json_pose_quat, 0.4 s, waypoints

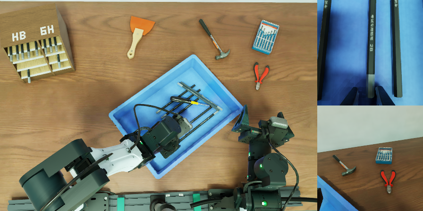R 236 -293 177, 97 -20 -13, -21 -97 -10, 99. L 214 -56 17, 35 -48 -81, -81 -58 0, 18. Camera 30 30 885, 32 -4 -95, -3 -100 3
{"right": {"position": [0.236, -0.293, 0.177], "rotation": [0.035, 0.741, -0.113, 0.660], "gripper": 0.099}, "left": {"position": [0.214, -0.056, 0.017], "rotation": [0.139, 0.846, -0.434, 0.276], "gripper": 0.018}}

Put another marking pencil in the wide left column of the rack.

{"right": {"rotation": [0.035, 0.741, -0.113, 0.661]}, "left": {"position": [0.210, -0.053, 0.007], "rotation": [0.136, 0.848, -0.435, 0.269], "gripper": 0.000}}
